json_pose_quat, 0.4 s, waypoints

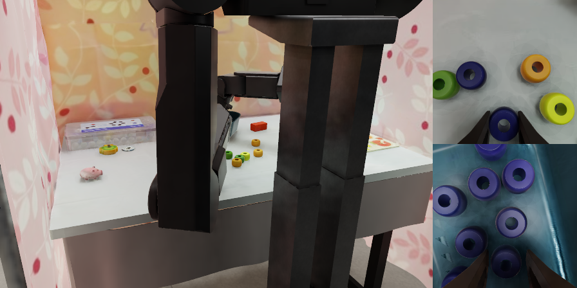R 538 -40 21, 29 21 -93, 57 -82 -1, 37. L 312 85 16, 58 1 -82, 2 -100 1, 26. Camera -578 382 391, 87 -35 -34, -37 -93 1
{"right": {"position": [0.538, -0.040, 0.021], "rotation": [0.057, -0.938, -0.294, -0.173], "gripper": 0.037}, "left": {"position": [0.312, 0.085, 0.016], "rotation": [0.001, -0.953, -0.012, -0.303], "gripper": 0.026}}

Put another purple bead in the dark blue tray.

{"right": {"position": [0.535, -0.045, 0.044], "rotation": [0.064, -0.933, -0.288, -0.205], "gripper": 0.039}, "left": {"position": [0.316, 0.082, 0.039], "rotation": [0.000, -0.953, -0.011, -0.303], "gripper": 0.012}}
